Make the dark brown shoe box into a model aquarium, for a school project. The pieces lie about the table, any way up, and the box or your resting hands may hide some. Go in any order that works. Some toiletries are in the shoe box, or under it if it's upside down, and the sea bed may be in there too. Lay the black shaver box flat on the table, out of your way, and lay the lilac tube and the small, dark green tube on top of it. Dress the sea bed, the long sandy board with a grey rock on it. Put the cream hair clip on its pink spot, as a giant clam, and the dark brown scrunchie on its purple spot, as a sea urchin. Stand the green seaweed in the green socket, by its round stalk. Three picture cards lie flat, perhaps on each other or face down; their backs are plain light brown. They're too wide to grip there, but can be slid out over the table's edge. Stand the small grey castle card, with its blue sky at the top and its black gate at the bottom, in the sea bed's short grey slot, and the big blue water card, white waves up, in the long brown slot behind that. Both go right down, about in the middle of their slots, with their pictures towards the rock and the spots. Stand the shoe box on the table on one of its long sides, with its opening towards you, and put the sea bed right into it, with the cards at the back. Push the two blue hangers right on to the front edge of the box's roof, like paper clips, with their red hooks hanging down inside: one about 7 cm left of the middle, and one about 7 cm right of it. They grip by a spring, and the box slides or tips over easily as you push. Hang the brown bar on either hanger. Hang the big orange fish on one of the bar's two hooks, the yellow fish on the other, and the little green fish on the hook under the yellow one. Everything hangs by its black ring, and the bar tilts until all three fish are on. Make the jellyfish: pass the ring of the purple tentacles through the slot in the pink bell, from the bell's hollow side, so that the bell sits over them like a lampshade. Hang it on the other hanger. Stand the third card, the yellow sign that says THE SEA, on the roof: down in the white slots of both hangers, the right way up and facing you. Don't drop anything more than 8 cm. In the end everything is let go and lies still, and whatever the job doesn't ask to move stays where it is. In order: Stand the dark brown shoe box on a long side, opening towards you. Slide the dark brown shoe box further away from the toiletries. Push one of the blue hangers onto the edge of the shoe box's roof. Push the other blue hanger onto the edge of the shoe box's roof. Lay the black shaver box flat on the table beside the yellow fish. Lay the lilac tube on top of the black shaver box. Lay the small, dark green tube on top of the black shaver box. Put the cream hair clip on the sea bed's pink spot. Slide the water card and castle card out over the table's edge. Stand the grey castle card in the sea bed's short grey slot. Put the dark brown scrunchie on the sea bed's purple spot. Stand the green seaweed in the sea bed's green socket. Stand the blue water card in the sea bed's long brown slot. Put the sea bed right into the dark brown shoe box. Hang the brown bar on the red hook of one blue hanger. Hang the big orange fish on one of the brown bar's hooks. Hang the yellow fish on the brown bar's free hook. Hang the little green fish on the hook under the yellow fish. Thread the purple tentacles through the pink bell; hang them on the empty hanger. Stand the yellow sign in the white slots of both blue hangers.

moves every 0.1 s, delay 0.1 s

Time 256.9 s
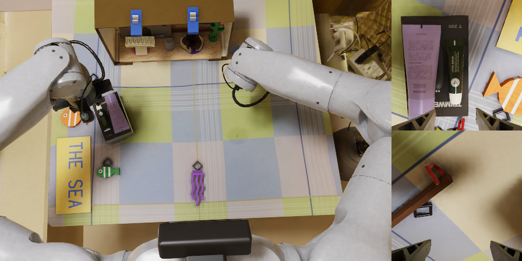C577 R540757356520589540418493556037e585666291 L432743321500600500407500463026e389659258

R522512504493513500500e492503504
R526513504491516501500e490504505
R528514503491518502500e488505505
R527512503491520503500e487506506
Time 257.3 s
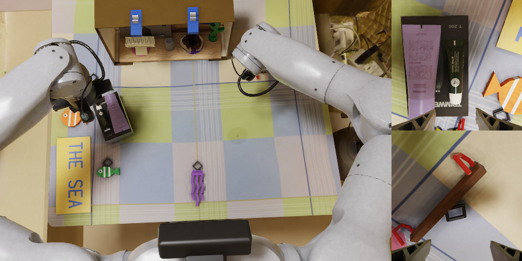C577 R550762357525594525431500572037e582667292 L432743321500600500407500463026e389659258

R525511502490522504500e485507506
R521509503491522505500e484507506
R517506503493521506500e484506505
R513504504495520507500e486506504
